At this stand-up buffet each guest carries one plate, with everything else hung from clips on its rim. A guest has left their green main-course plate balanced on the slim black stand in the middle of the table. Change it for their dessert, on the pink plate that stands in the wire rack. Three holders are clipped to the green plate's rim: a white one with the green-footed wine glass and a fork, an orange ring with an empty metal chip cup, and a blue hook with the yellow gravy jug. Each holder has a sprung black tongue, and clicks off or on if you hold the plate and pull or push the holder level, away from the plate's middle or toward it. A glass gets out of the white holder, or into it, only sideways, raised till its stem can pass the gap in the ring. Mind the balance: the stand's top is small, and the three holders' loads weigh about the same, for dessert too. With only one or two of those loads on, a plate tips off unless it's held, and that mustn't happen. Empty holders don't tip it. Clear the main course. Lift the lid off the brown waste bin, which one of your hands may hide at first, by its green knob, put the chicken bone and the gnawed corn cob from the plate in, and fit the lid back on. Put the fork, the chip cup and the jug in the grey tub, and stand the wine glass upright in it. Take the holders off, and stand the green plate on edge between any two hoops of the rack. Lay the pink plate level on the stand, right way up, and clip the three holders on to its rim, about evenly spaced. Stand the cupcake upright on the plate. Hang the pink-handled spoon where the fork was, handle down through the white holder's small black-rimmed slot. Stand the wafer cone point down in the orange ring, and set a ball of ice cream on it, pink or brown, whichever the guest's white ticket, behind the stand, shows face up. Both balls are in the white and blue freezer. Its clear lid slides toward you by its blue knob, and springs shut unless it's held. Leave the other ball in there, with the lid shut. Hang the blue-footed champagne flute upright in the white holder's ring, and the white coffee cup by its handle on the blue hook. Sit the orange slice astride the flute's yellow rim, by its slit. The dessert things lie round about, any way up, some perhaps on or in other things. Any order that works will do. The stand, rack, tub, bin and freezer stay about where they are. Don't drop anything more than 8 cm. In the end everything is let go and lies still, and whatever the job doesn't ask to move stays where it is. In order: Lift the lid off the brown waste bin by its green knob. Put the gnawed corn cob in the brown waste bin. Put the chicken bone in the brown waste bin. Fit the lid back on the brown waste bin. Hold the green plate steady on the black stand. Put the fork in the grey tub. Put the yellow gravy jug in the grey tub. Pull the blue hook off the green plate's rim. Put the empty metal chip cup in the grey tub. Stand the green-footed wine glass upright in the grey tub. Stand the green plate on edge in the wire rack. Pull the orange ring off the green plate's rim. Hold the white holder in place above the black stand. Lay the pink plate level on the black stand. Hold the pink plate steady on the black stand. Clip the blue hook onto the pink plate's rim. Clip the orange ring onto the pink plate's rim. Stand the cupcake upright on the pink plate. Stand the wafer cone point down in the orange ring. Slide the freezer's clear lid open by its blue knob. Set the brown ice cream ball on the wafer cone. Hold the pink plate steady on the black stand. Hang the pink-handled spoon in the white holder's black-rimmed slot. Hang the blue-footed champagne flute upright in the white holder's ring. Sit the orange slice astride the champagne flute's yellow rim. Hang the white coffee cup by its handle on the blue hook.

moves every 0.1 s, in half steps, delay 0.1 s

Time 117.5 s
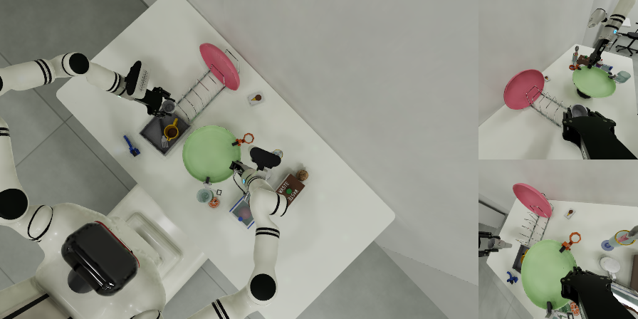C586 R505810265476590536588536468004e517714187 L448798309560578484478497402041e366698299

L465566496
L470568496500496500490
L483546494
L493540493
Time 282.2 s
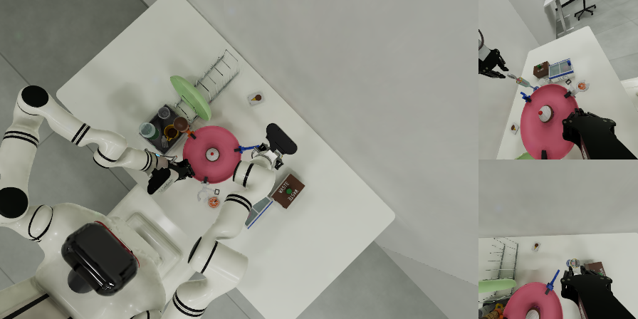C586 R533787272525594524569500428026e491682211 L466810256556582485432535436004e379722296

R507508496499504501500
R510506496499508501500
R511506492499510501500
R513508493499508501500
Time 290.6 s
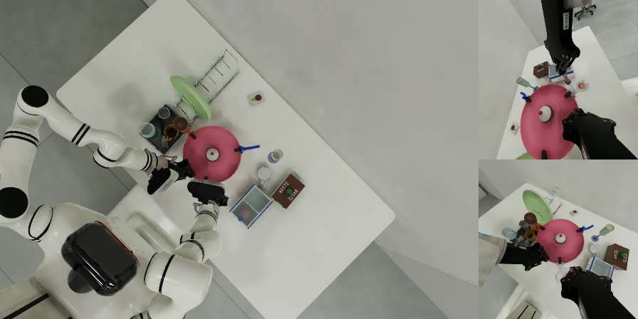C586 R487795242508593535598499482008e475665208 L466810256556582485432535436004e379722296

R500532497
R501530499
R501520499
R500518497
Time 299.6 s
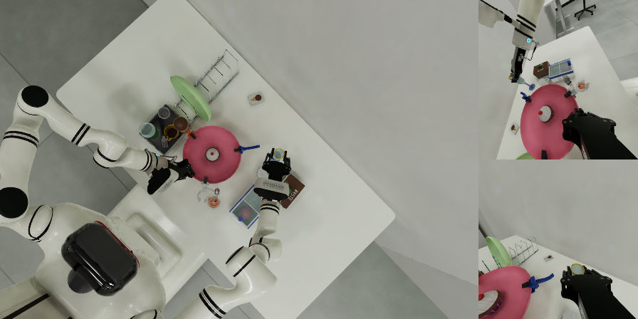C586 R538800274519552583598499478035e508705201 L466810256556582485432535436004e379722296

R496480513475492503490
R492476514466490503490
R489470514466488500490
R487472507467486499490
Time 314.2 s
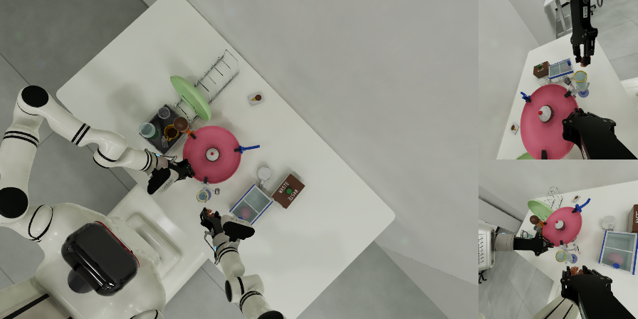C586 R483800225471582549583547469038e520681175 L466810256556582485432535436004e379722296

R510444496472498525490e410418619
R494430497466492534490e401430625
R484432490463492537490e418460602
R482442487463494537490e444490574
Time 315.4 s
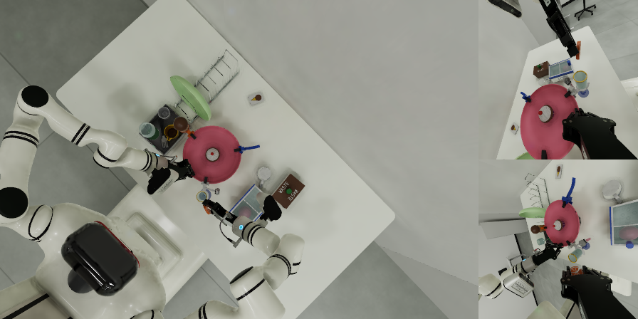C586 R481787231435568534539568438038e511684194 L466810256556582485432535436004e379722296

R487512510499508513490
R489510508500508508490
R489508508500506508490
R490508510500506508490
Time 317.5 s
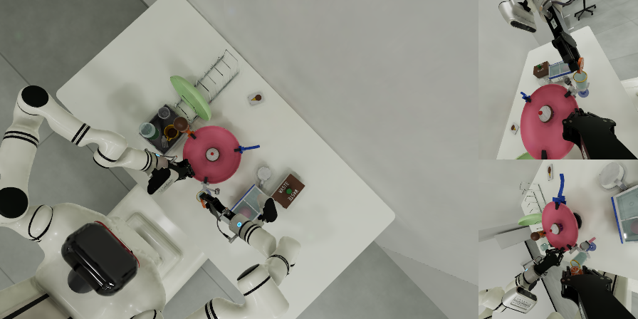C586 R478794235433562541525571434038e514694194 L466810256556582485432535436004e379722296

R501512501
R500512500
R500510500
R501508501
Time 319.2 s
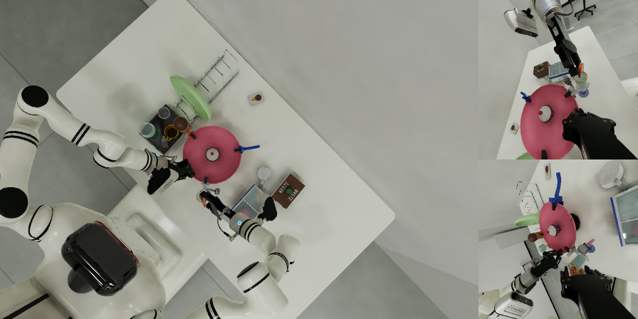C586 R478797235433562541525571434049e514696194 L466810256556582485432535436004e379722296

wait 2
R510490493
R523478486
R541472487503500494500
R551472489506500489500
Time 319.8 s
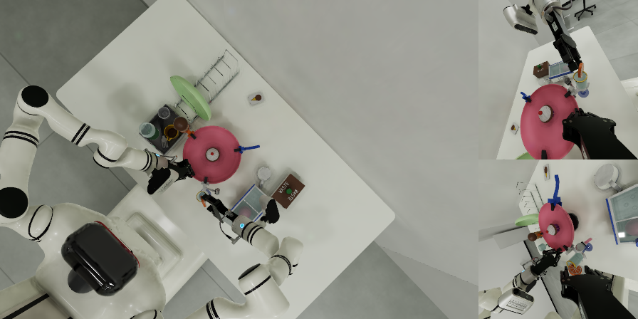C586 R482794233433563540526570434049e515694193 L466810256556582485432535436004e379722296

R550492507511498477517
R545512525516496467517
R542520537516494465511
R544522535516494465500
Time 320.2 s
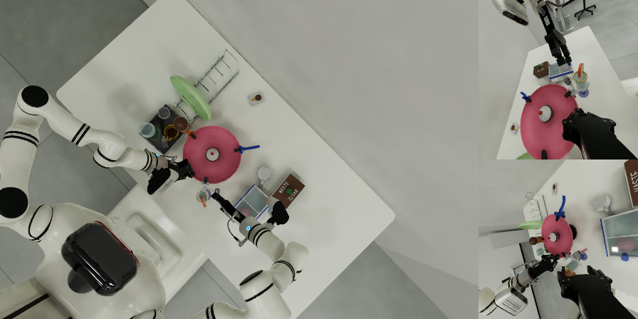C586 R491796236445571544543569442066e515689191 L466810256556582485432535436004e379722296

R544524535516494465500
R544524532514496463500
R545524531513492465500
R547526527510490467500
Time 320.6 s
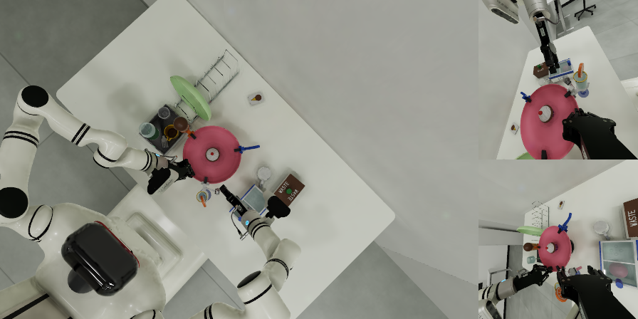C586 R500801242462578549563561452066e514687192 L466810256556582485432535436004e379722296

R547530524508486466500
R542532520506484466500
R544534516504482467500
R544534516503482469500
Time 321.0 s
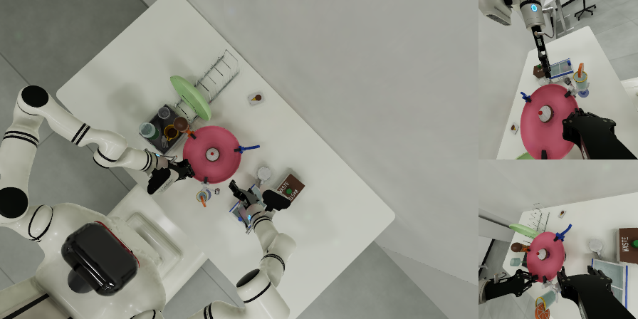C586 R508806246474583550580547463066e514688193 L466810256556582485432535436004e379722296

R545536514500480469500
R544534516501480467500
R542536514503478469500
R541534510501482473500
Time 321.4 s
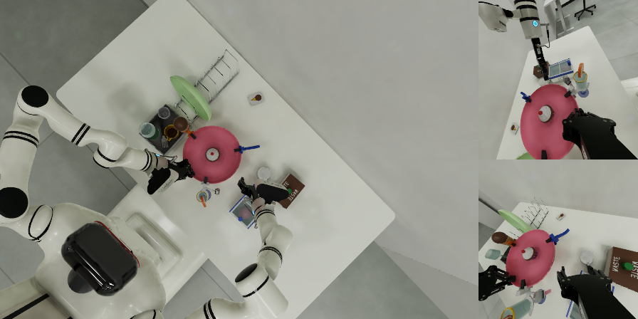C586 R517813249487586549594527478066e514692194 L466810256556582485432535436004e379722296

R527522504501490482500
R518516504500492486500
R524518504500492486500
R523516508501490484500
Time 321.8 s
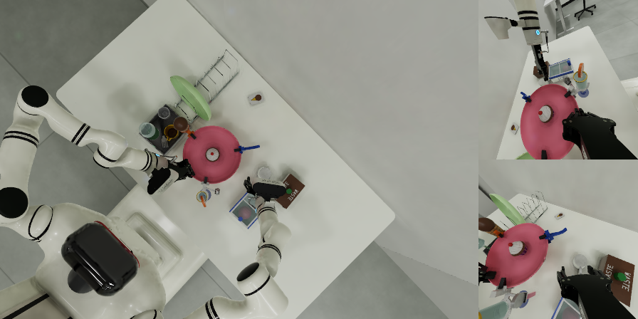C586 R523818251495587549598513487066e514696194 L466810256556582485432535436004e379722296

R516514504500492489500
R514510503500496492500
R514510503500496492500
R513510501501496493500
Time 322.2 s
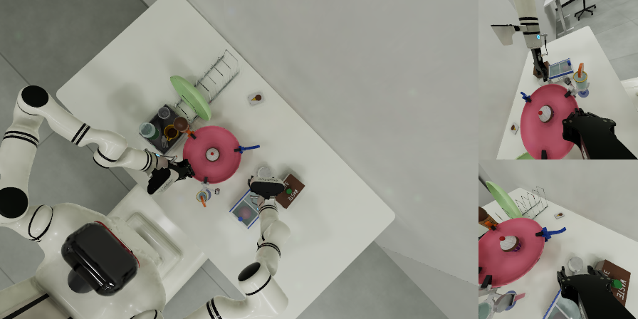C586 R526820252499587549600505493066e515699193 L466810256556582485432535436004e379722296

R513510504501496493500
R513510501500496492500
R508506503500498494500
R504502499
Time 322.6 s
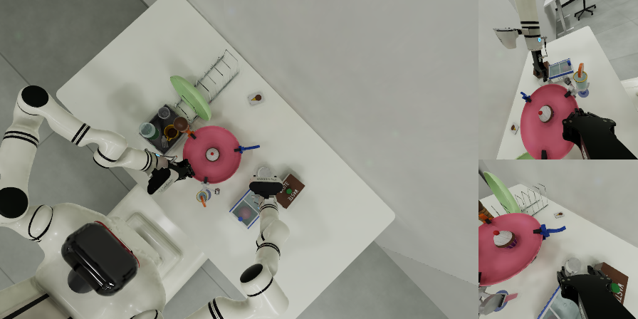C586 R528822253502587549600499497066e516701192 L466810256556582485432535436004e379722296

hold
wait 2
R503510506
R503522511500504500500
R496536518
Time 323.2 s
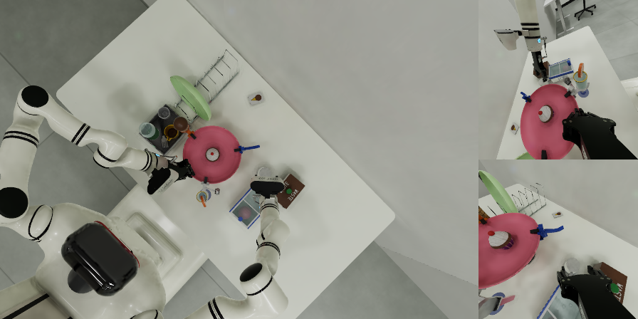C586 R530823254503587549600499495066e515703193 L466810256556582485432535436004e379722296

R494542523499502501500
R492534520
R486524517
R492514511
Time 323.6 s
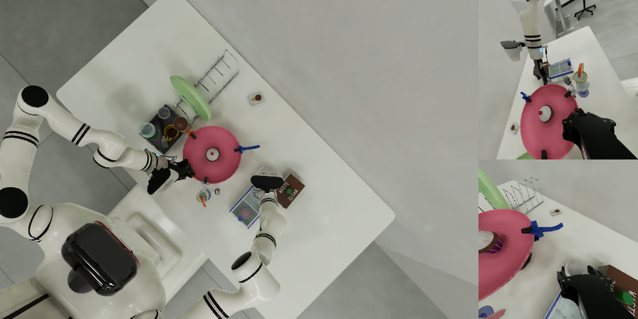C586 R530830257504587549600499493066e511709197 L466810256556582485432535436004e379722296

R494510506
R496506501501500501469
R497504500501500501469
R500500500500500500479
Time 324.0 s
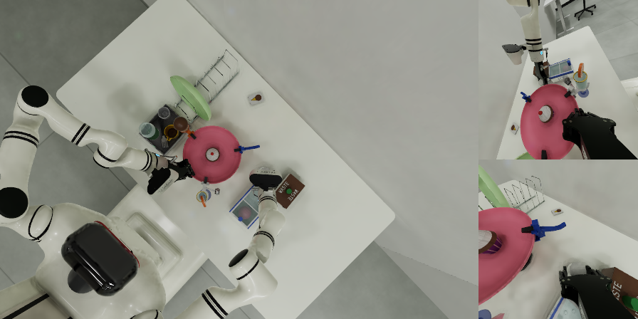C586 R529831258503587549600499494051e510712198 L466810256556582485432535436004e379722296

R501500501500500500490
R501500501500500500490
R499500501500500500490
R499490501
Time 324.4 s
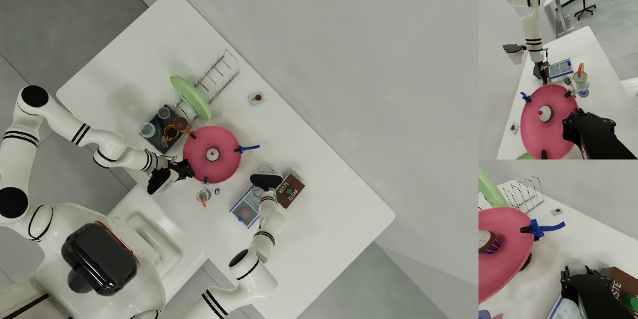C586 R529832258504587549600499494046e510711198 L466810256556582485432535436004e379722296

R499482501
R504462504
R507446504
R508452506
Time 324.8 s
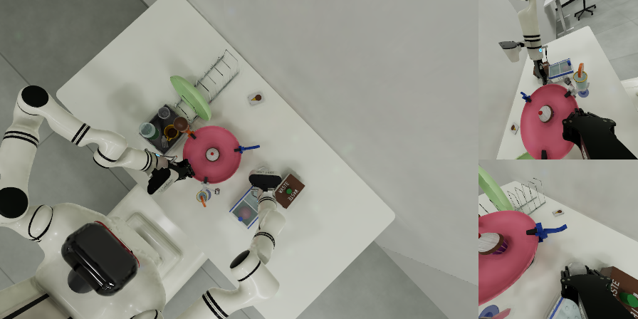C586 R528827258503587548600500494046e511707198 L466810256556582485432535436004e379722296

R510466504
R507484501
R506492503
R504496501
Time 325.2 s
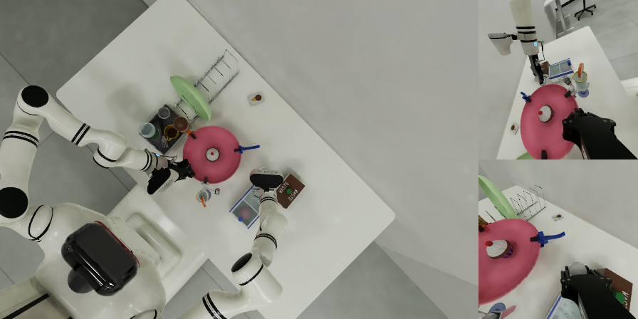C586 R529822258503587549600500494046e512702198 L466810256556582485432535436004e379722296

R503496503
R503496503
R503498503
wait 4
R503498503503506503490
R506496506507512507490
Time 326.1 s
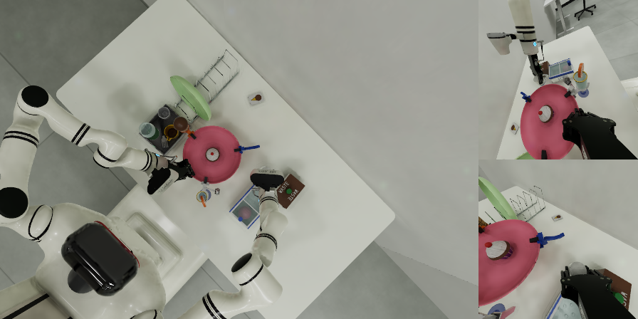C586 R529821259503587550600501492046e513702197 L466810256556582485432535436004e379722296

R511496506511520511490
R516496507514528514490
R517494508516532516490
R518496504517534517490
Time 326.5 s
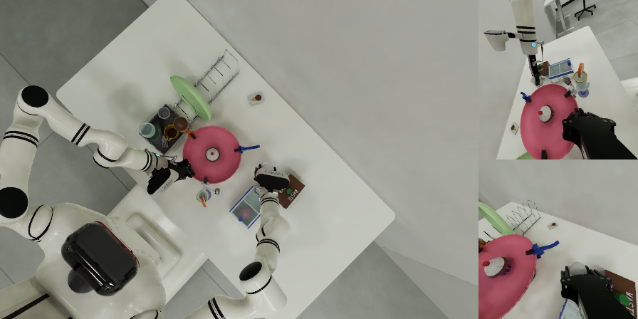C586 R530819262505581558597511477046e517705190 L466810256556582485432535436004e379722296

R520498503516534518490
R521500499514536520490
R518496504516532516490
R516496507517534517490
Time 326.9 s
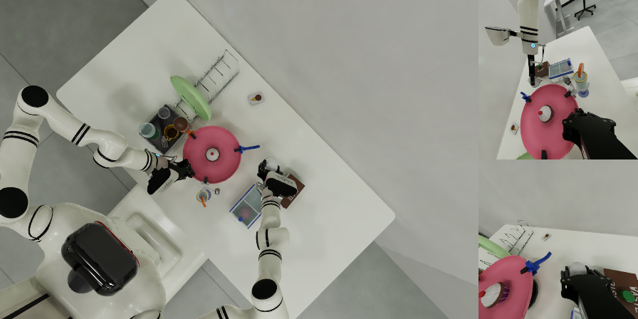C586 R534818264510575566587526458046e520711182 L466810256556582485432535436004e379722296

R511494514517534520490
R507490521518530518490
R509494514517530517490
R508496511517530517490
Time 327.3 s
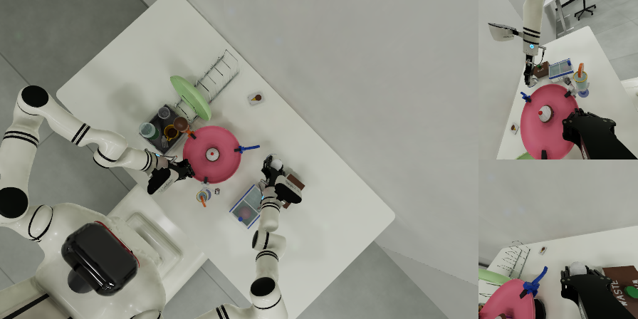C586 R537816267516568571573541445046e520713182 L466810256556582485432535436004e379722296

R508496511517530517490
R508496511517530517490
R509494514517530517490
R509494514517530517490
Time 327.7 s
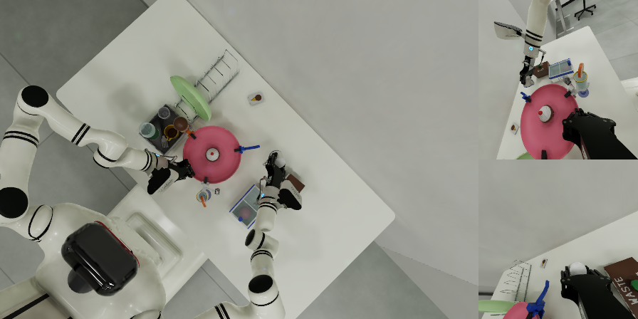C586 R540815269524562575554555437046e519716183 L466810256556582485432535436004e379722296

R509494514517530517490e494526494
R507496513518530518490e494528494
R511498508516530518490
R511496511516530518490
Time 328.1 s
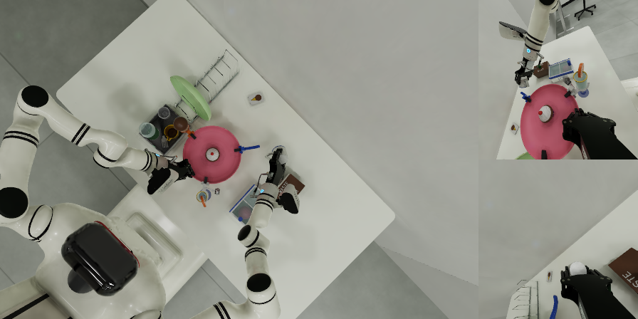C586 R543814272535556575529570435046e517721183 L466810256556582485432535436004e379722296

R511492514517530517490
R510496513517530517490
R508498511517530517490
R508496511517530517490
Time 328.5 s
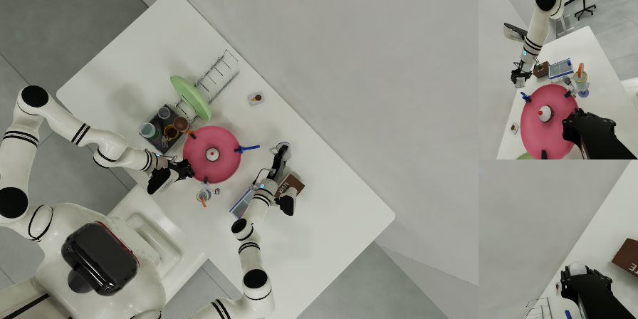C586 R546811275545551573505580441046e515725185 L466810256556582485432535436004e379722296

R504498510514528520490
R503500508513524521490
R497500508513520524490
R494500506513516527490
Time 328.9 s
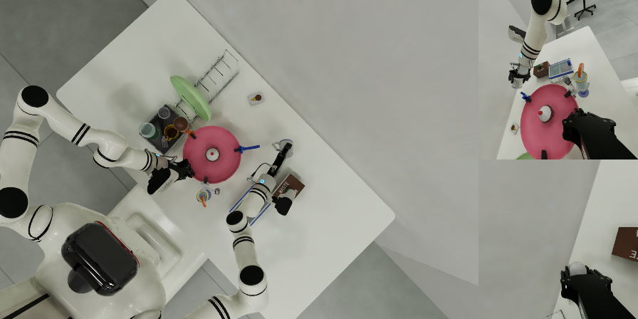C586 R547811277550551570482585451046e513727186 L466810256556582485432535436004e379722296

R487504501511510531490
R487506499509508534490
R487506496509506534490
R484504496510504535490e517498466
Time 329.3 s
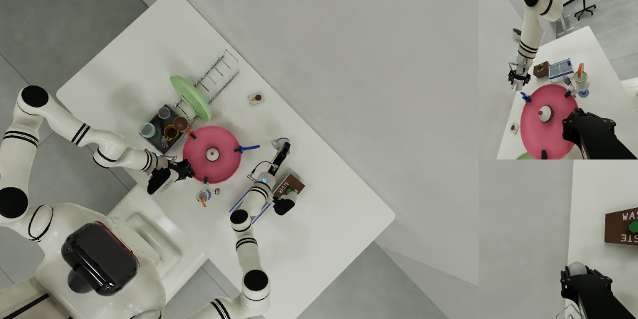C586 R543812278542556571461582458046e515726183 L466810256556582485432535436004e379722296

R484508493509504537490
R486506494509504537490
R486506494507504535490
R486506494509504534490
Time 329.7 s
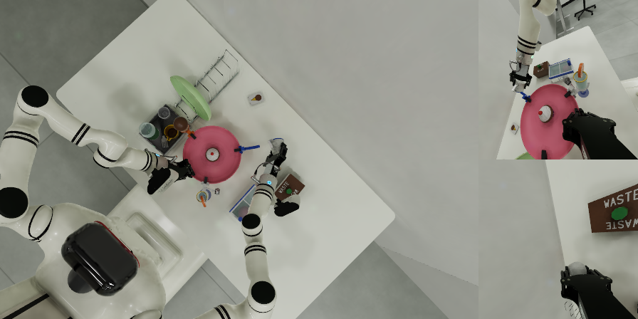C586 R539813278528561574439571465046e518726177 L466810256556582485432535436004e379722296

R484506496510504535490
R482510493509504537490
R480510494509504537490
R479510496509504534490
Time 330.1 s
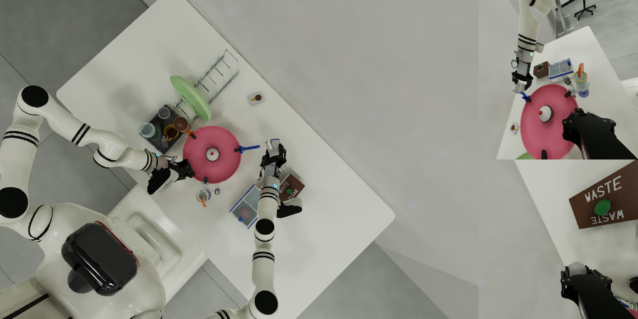C586 R535813278513561578420553472046e518729172 L466810256556582485432535436004e379722296

R484510496503502523490
R486508497503502520490
R484502501507502524490
R482506499506502525490
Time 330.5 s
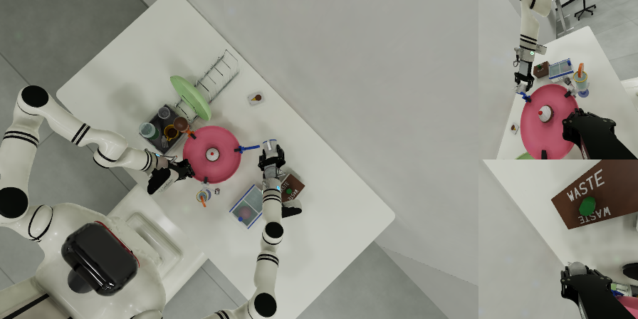C586 R533814278505560580412541475046e517732171 L466810256556582485432535436004e379722296

R483508497504502521490
R484502501506502520490
R489504500503500511490
R493504499
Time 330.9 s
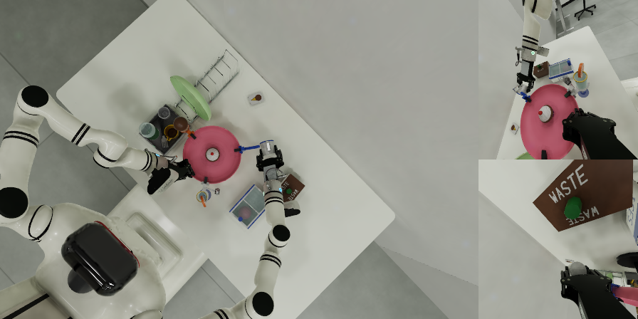C586 R531815277498557582407529477046e515735171 L466810256556582485432535436004e379722296

hold
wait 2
R494502503500500503490
R492502506500500506490
R483504506
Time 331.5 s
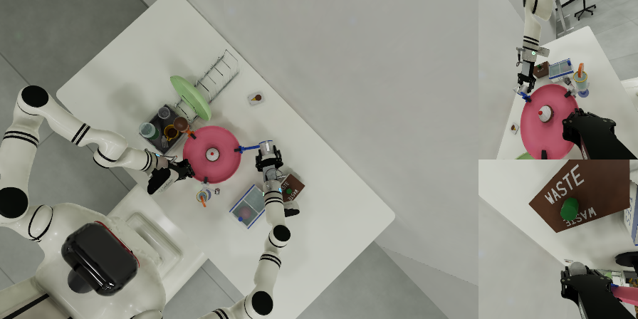C586 R530816277497557582406527477046e515735171 L466810256556582485432535436004e379722296

R475504503501498504490
R470508499
R475510494
R475510494
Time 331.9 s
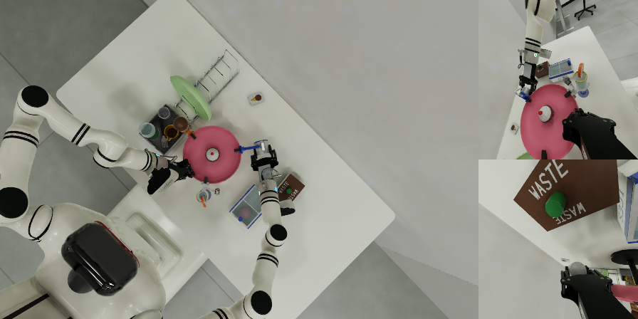C586 R524817278494556582406525476046e514736170 L466810256556582485432535436004e379722296

R480510494
R484508496
R486506497
R489506497
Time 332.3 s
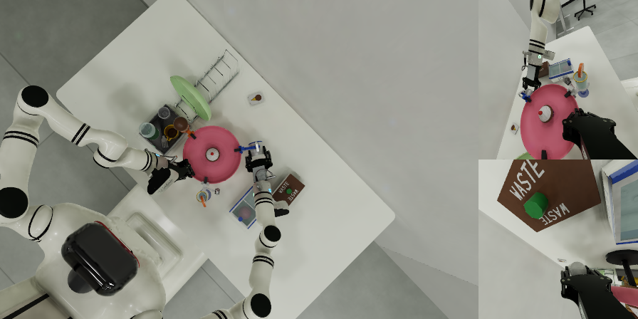C586 R521818277494557582406525477046e514738169 L466810256556582485432535436004e379722296

R489508497
R492506497
R493506499
R497508500
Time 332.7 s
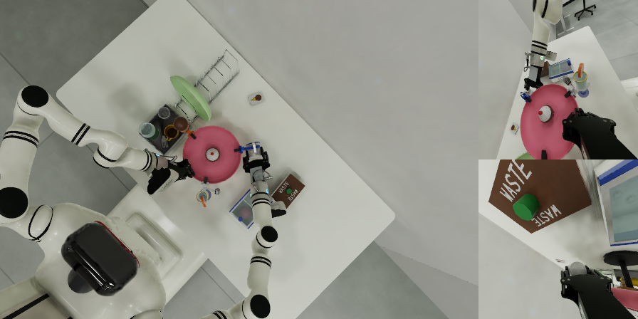C586 R519819276494557582406525477046e513739168 L466810256556582485432535436004e379722296

R500506500
hold
hold
hold
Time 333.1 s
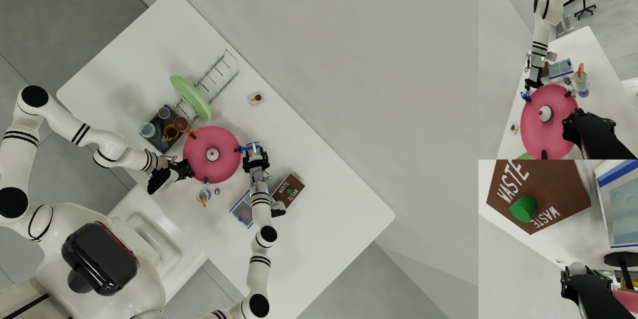C586 R519820276495557582406525477046e512739168 L466810256556582485432535436004e379722296

R499500499500500500515
R500500500500500500515
R500500500500500500511
hold
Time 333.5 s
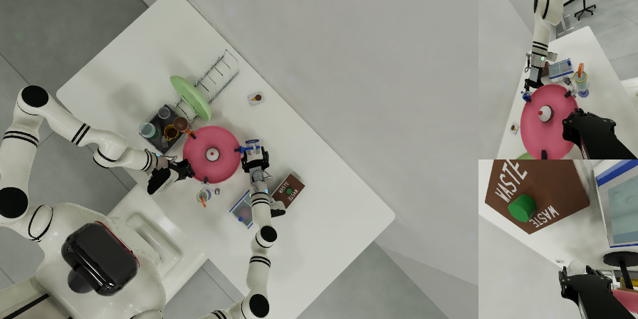C586 R519820276495557582406525477058e512739168 L466810256556582485432535436004e379722296

hold
hold
hold
R501492487
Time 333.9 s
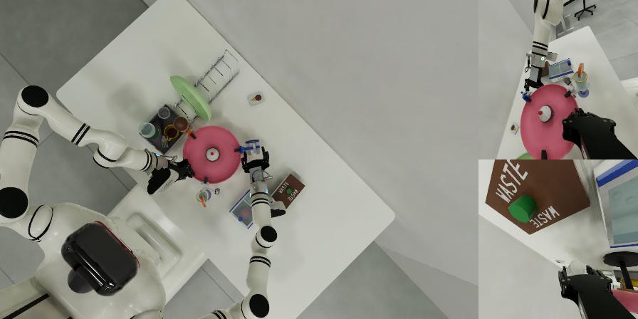C586 R519820276495557582406525477059e513739167 L466810256556582485432535436004e379722296

R503484475
R513470450
R518458434
R528442424
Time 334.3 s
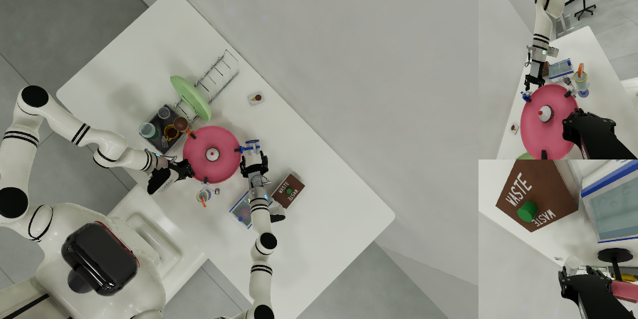C586 R517815271493556583406524476059e516735160 L466810256556582485432535436004e379722296

R538434419
R542426418
R542426418
R534440435
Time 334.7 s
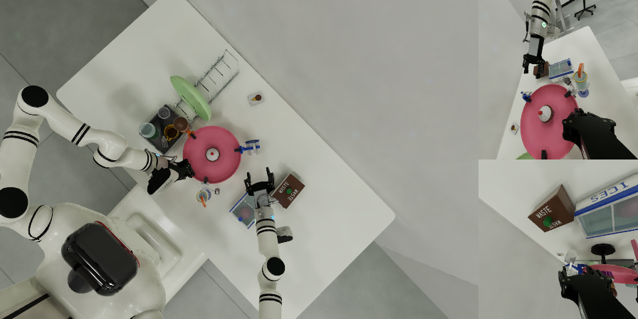C586 R522800256493556583406524476059e521723145 L466810256556582485432535436004e379722296

R527458450
R514480472
R508496489
hold
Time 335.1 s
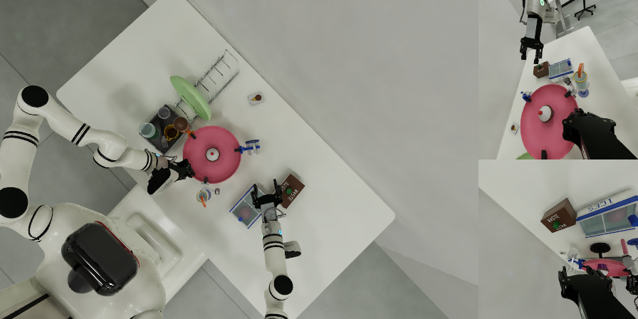C586 R526793248495556582406525477059e522714138 L466810256556582485432535436004e379722296

hold
hold
L500500500500500500514
L500500500500500500512
L500500500500500500508
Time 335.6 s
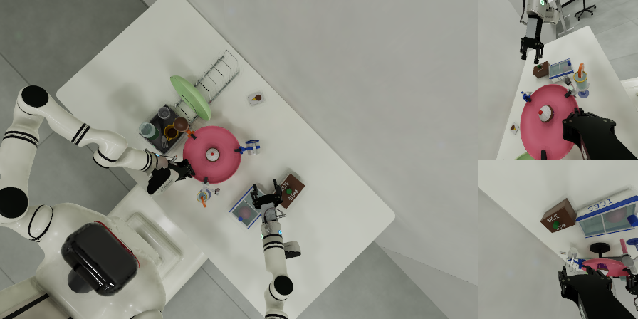C586 R526793248494556582406525477059e522714138 L466810256556582485432535436010e379722296

hold
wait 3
L496494501
L490488504
L480476509
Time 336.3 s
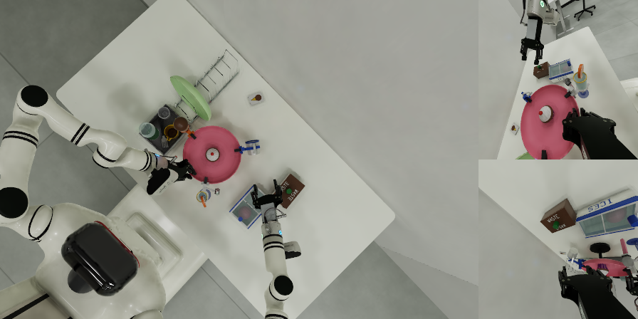C586 R526793248495556582406525477059e522714138 L466809256556581485431536437014e378721297

L473468510
L465454516
L458444520
L452432526
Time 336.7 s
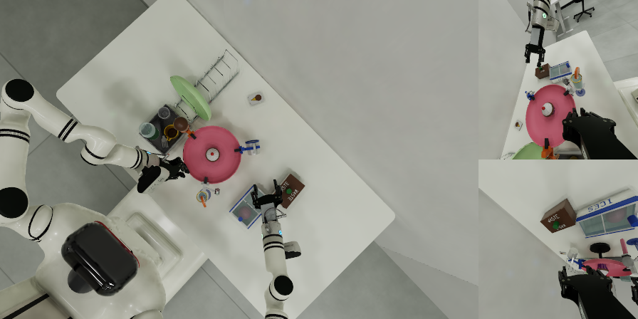C586 R526793248495556582406525477059e522714138 L460801257556581485431535437014e373713298

L446424528
L458438526
L470456521
L484478510
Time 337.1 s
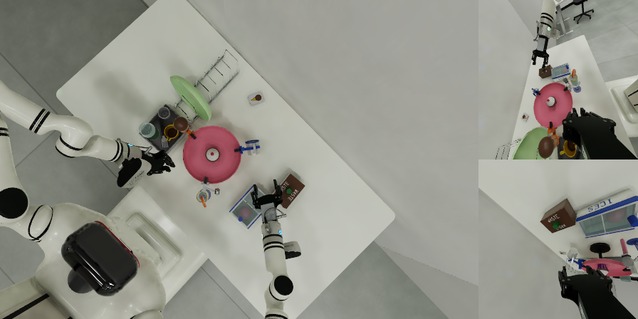C586 R526793248495556582406525477059e522714138 L452788261556581485431535436014e365697299

L494496506
L497502500
hold
hold
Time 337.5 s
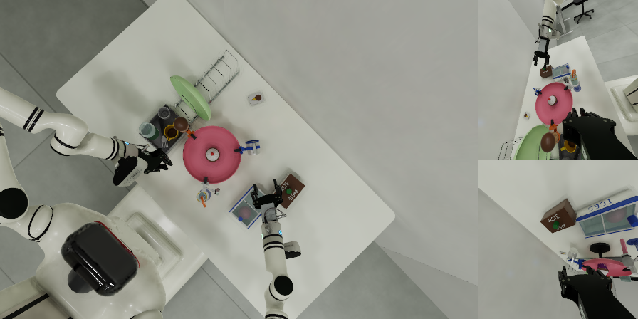C586 R526793248495556582406525477059e522714138 L450786262556581485432536437014e363693299

hold
hold
hold
hold
